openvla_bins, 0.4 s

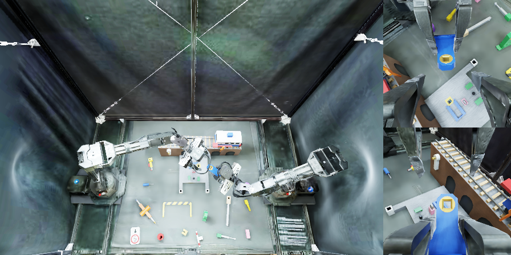R 115 212 1048, -66 -25 71, 56 -80 23, 29. L 57 168 1030, 66 59 47, -56 80 -22, 62. Camera 1228, 0 -44 -90

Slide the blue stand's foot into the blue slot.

128 128 128 128 128 128 68 136 136 135 126 130 129 255
